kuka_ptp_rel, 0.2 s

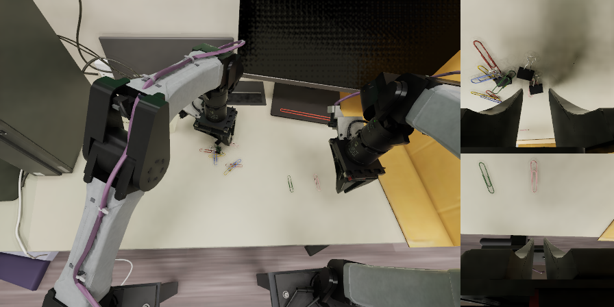R joints -15 87 62 -65 0 -16, 205 -298 97, -2 0 -100, 0 -100 0, 15. L joints -30 144 126 -73 0 -99, 402 -46 21, -2 0 -100, 93 -36 -2, 38. Camera 57 -5 544, 48 -8 -87, -7 -100 5

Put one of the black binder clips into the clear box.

R: GRIP(15.9)
L: PTP_REL {A1 0.03, A2 0.23, A3 -0.07, A4 0.23, A5 0.00, A6 0.03}
L: GRIP(37.6)
